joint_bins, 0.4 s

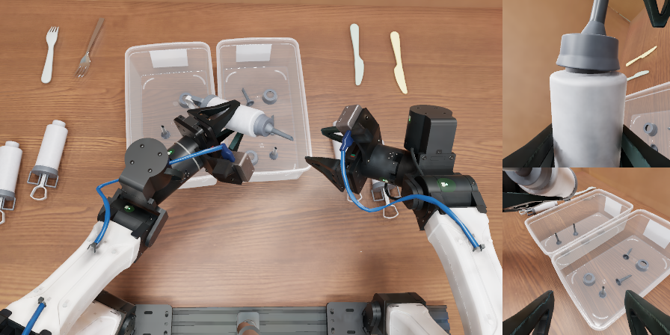R joints 3 66 47 -28 -49 -35, 287 -114 220, 43 77 -47, 86 -51 -6, 59. L joints -25 70 30 37 21 62, 324 30 258, 69 -72 -5, -39 -31 -87, 43. Camera 22 35 892, 32 -4 -95, -1 -100 4

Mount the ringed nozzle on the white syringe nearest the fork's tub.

138 183 178 94 151 95 161 145 114 124 112 125 98 99
